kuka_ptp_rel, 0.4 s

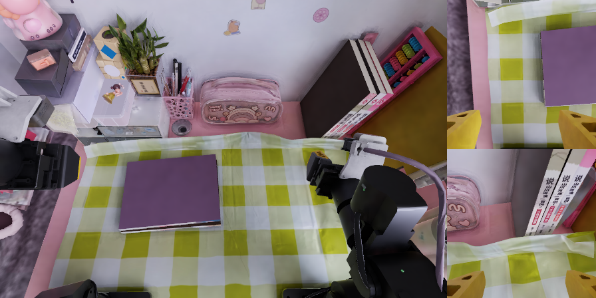R joints 4 34 12 -2 13 6, 268 -247 137, 90 -16 -40, -17 -98 0, 60. L joints 13 63 70 -78 5 13, 213 267 218, 33 0 -94, -1 -100 0, 59. Camera 54 -7 562, 49 -2 -87, -2 -100 1

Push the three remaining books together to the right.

R: PTP_REL {A1 0.44, A2 0.17, A3 0.38, A4 -0.49, A5 0.54, A6 0.14}
R: GRIP(60.1)
L: GRIP(59.4)
